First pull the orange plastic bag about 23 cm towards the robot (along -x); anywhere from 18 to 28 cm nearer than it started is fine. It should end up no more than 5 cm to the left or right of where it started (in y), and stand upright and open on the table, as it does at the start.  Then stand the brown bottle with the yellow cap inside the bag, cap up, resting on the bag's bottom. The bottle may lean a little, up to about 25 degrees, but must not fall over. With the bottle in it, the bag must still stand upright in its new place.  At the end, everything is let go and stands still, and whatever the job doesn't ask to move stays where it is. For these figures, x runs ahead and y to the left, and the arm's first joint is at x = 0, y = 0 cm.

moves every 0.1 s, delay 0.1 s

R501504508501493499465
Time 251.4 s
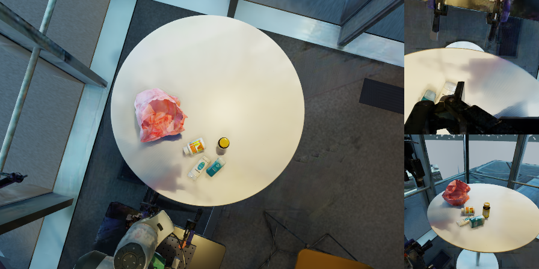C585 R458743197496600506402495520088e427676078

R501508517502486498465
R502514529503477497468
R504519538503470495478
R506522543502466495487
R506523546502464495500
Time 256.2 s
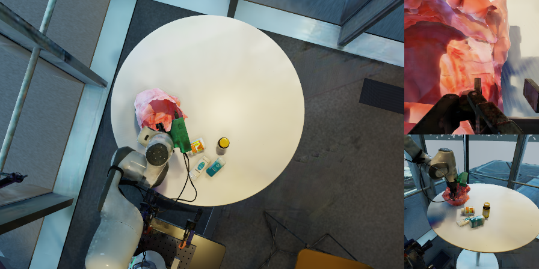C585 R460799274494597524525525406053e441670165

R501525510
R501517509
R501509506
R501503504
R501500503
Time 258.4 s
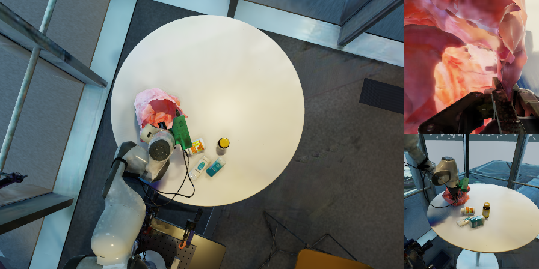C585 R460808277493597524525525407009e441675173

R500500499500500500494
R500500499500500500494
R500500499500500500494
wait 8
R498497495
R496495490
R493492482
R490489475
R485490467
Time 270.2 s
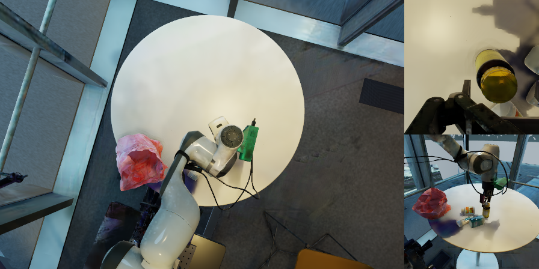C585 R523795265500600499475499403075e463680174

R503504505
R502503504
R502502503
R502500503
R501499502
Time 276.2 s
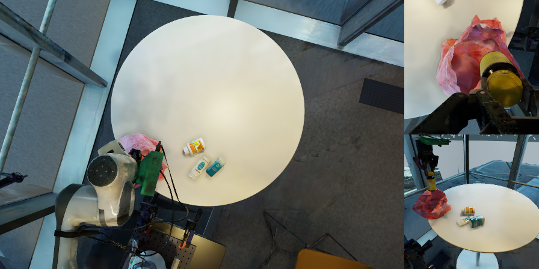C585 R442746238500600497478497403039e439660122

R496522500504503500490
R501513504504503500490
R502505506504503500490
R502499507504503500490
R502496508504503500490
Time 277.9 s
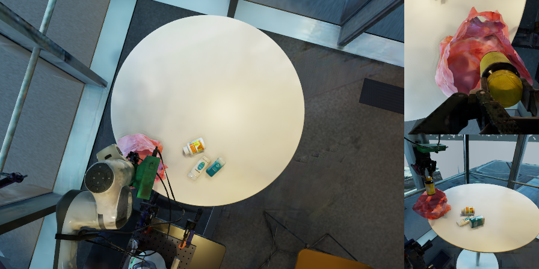C585 R440752238500600500474500403039e439660120

R499528504
R499540505
R499551505
R499557504
R499558504
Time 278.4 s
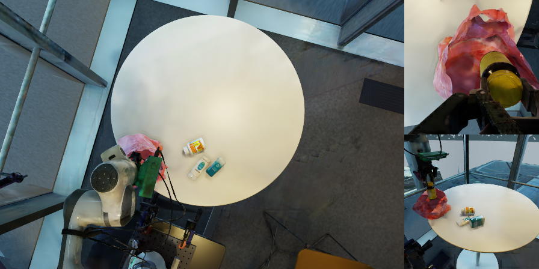C585 R440763238500600501474501403039e439660122

R499557503
R499552503
R499549503
R499543504
R499538504
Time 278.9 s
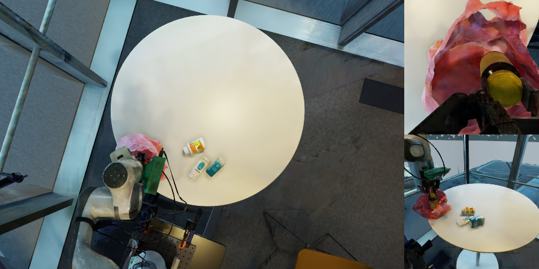C585 R440780238499600501474501403039e440660131

R499533504
R499528503
R500523503
R500519503
R500513503
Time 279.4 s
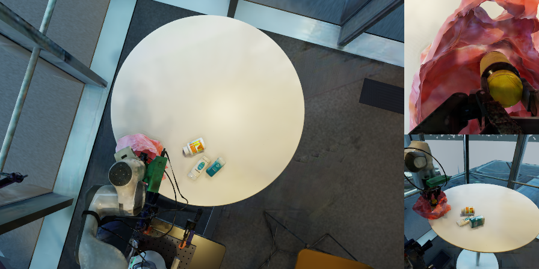C585 R440792238499600501474500404039e440661138

R500508503
R500505502
R500503502
R500503502
R500503502
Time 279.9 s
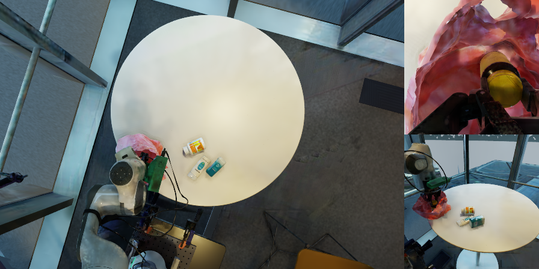C585 R440794238499600501474500404039e440661140

R499503502
R499503502
R499502502
R499501503
R500499503
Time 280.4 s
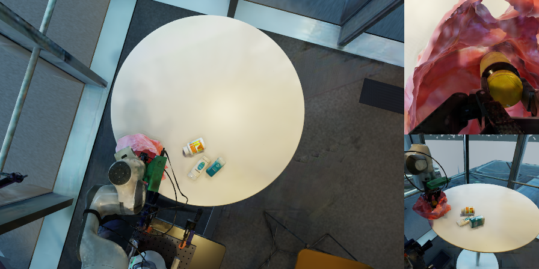C585 R440795238500600500475500403039e440662141

R500500502
hold
hold
R501499499499500500520
R501498499499500500520
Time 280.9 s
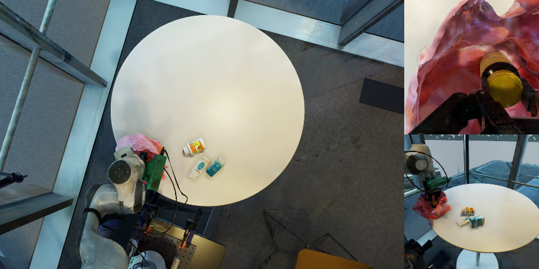C585 R439795239500600500475501403039e440662142

R501498499499500500520
R501497498499500500512
R501489497
R501480497
R501463496
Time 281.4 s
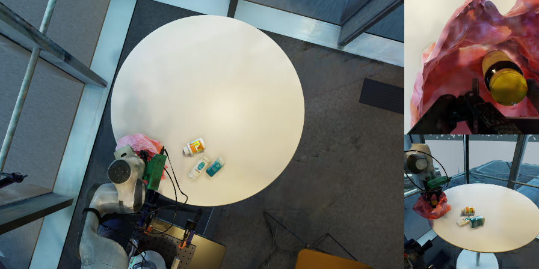C585 R439794240500600501475501403058e440662141

R501449494
R500432493
R500421491
R499422490
R498428489
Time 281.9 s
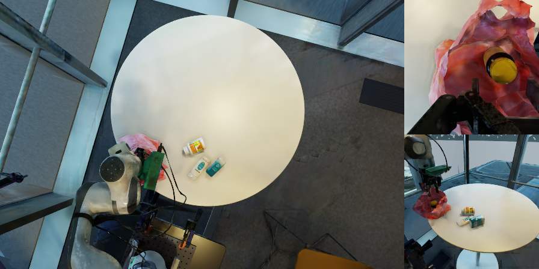C585 R440776242502600500474501403058e440660133

R498446489
R497461490
R497479491499499503500
R496490492498499503500
R496497492498499503500
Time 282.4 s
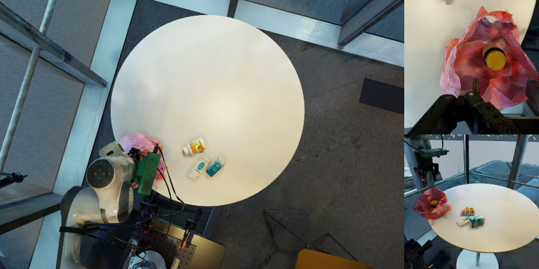C585 R440758241503600502474502404058e439660123

R496499492498499503500
R496498493498499503500
R496498493498499503500
R497498494499499503500
R498498496
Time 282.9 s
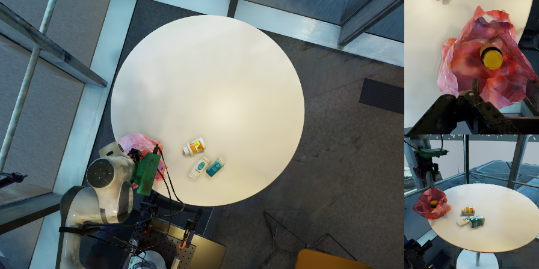C585 R440758240502600500474501404058e439660123

R500498497
R501498498
R501499498
hold
hold
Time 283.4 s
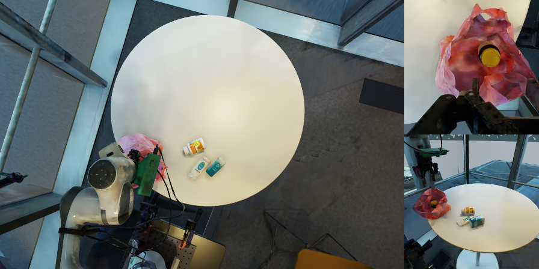C585 R439757239500600500474500403058e439660122

R500502499
R500502499
R500502499
hold
hold
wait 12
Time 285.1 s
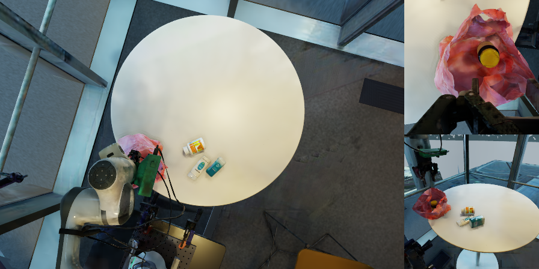C585 R440757239500600500474500403058e439660122

hold
hold
hold
hold
hold
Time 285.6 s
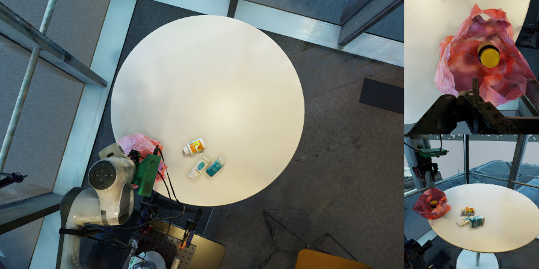C585 R440757239500600500474500403058e439660122

done
